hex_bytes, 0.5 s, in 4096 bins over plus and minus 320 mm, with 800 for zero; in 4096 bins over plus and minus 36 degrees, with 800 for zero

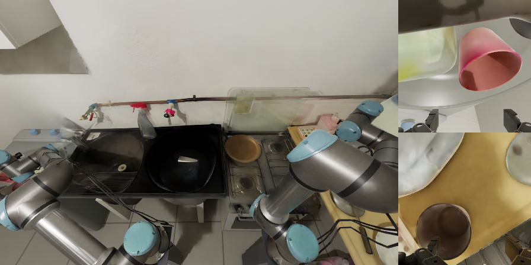R 710 751 534, 8 99 8, -56 11 -82, 87. L -1188 841 519, -69 66 30, -53 -17 -83, 88. Camera 970, -2 75 66, 100 2 0

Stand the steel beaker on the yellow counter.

7DD7F78028008008000007FF801801800800800000
